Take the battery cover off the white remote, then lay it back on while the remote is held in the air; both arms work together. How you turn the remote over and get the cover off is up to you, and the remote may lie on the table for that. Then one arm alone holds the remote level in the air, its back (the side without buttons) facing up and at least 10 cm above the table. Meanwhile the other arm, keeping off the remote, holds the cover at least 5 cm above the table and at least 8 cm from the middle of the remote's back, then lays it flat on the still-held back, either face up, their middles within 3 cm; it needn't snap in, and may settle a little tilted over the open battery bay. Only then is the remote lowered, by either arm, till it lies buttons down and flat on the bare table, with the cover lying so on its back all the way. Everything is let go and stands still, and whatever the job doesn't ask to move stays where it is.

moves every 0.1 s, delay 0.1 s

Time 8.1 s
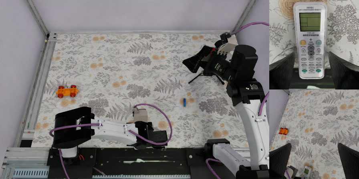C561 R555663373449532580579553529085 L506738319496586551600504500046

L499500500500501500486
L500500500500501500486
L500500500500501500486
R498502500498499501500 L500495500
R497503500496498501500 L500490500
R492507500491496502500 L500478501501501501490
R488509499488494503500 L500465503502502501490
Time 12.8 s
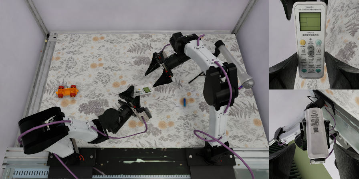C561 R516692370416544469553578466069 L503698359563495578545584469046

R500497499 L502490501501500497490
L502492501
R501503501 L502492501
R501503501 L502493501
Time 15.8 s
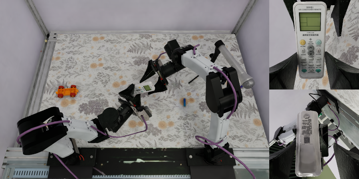C561 R510695362414540468550577462069 L504696359562493578547583470046

R497485495504499505500
R499486496504499505500
R499486496504499505500
R499486496504499505500
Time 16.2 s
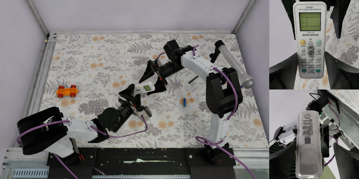C561 R509695362414540468550578462069 L504696359562493578547583470046

R499486496504499505500
R499487496504499504500
R499491496503500503500
R499496498
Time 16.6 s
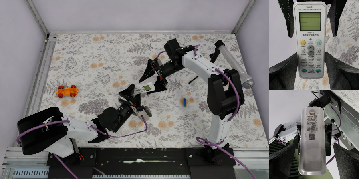C561 R509691360413538470547581465069 L504696359562493578547583470046

hold
R500503501
R500503501
R500503501
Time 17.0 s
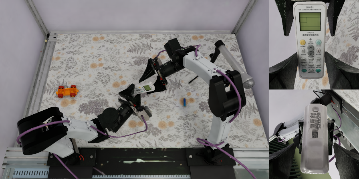C561 R509691360412537470546582466069 L504696359562493578547583470046

R500503501
R500503501
R500503501
R500503500
R500502500
R500503500
R500502501
R500502501
R500502501499500500463
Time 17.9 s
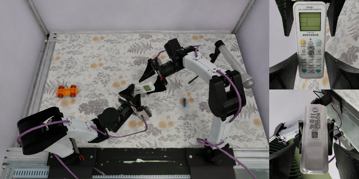C561 R509691360412537470546581465069 L504696359562493578547583470046

R500502501499500500463
R500502501499500500474
R500501500499500500487
R500501500499500500487
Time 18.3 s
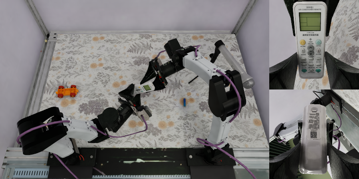C561 R509691360412537470547581465046 L503696360562493578548583470046

R500501500500500500487
L500500500501501500522
L500500499501501500522
L501500499501501500520
hold
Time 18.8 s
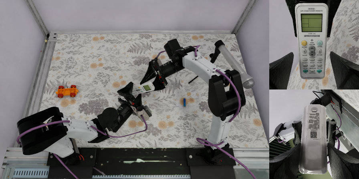C561 R509692361412537470547581465046 L503695360562492578549582470067

L500503500
L500504500
L500504500
L498504497
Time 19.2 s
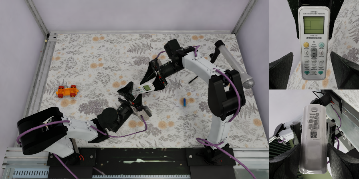C561 R509692361412537470547581465046 L504695359563491577549582470067

R500498500 L497503494
R501498500 L495502486499499502500
R501499501502499500490 L492500479
R502503503507498501490 L490503481494496500500
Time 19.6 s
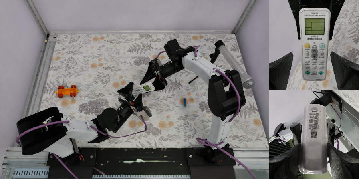C561 R509692361412537470547581465046 L505692356564489576551581470067

R503507505512497501490 L486511489490494499500
R503513508518495502490 L486522503484490498495
R504518510523493502490 L488528510480489496495
R504523513527493502490 L491528514477489494493
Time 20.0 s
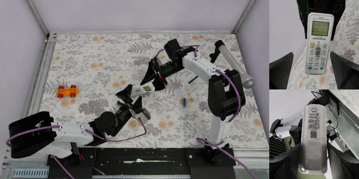C561 R510693360412538470545586476046 L503694355560493580554577465063

R505526515530493502490 L493523516477489491500
R506526517531493502490 L493520518476488489494
R507528517531493502490 L493522516476488489500
R507528517531493502490 L494523515476488490494
